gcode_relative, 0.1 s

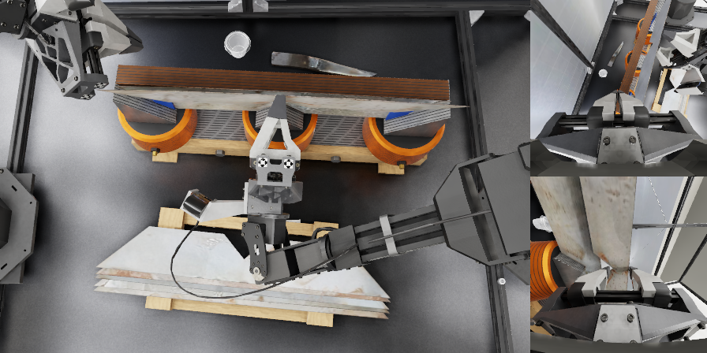R 123 -36 228, 96 -7 27, -27 3 96, 43. L 198 150 264, 24 -61 -75, -96 -27 -8, 0. Camera -129 -23 805, 26 1 -97, -1 -100 -1

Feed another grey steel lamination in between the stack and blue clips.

T1 G91 G1 X0.0 Y0.0 Z0.0 A0.0 B0.0 C0.0 S30.2
